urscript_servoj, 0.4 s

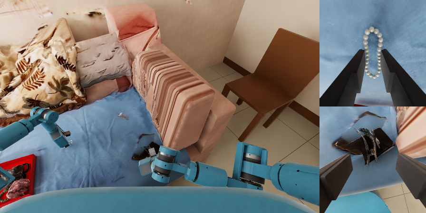R joints -59 100 16 -85 -5 88 56, 395 18 111, 58 10 -81, 31 -94 10, 59. L joints -117 -63 130 -62 -39 73 30, 526 559 12, 1 0 -100, -74 -67 -1, 21. Torso joints 115. Base. Camera 60 -1 859, 68 -1 -74, -1 -100 1
servoj([-1.0285, 1.7501, 0.2780, -1.4802, -0.0927, 1.5335, 0.9698]) # right
rq_move(48) # right
servoj([-2.0502, -1.0963, 2.2632, -1.0845, -0.6787, 1.2763, 0.5322]) # left
rq_move(181) # left
set_torso([0.115])
set_base([0.000, 0.000, 0.0000])

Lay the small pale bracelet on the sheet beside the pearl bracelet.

servoj([-2.0498, -1.0624, 2.2576, -1.1762, -0.6910, 1.3406, 0.5001]) # left
rq_move(255) # left
